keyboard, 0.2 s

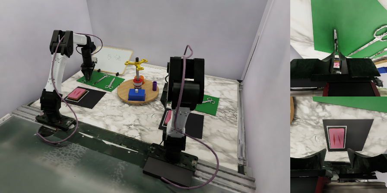R 144 581 698, 10 95 30, 95 0 -31, 81. L -388 647 1093, -2 100 -5, 100 2 -5, 16. Camera 673, 0 59 80, 100 0 0

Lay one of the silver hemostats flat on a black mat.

L> d8 r20 s24 i1 e2 x16
